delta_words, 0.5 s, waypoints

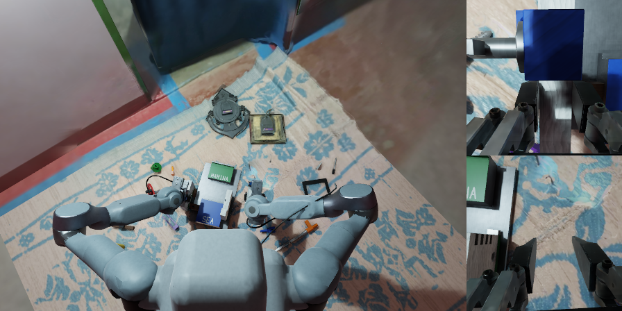R 92 1385 321, 3 92 39, 100 0 -8, 36. L -238 1449 324, 6 97 25, 97 1 -24, 25. Camera 1555, 0 94 35, 100 0 0

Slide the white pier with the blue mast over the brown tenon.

R right 0 tipaway 0 open 1 L right 3 up 1 near 2 tipaway 0 close 25
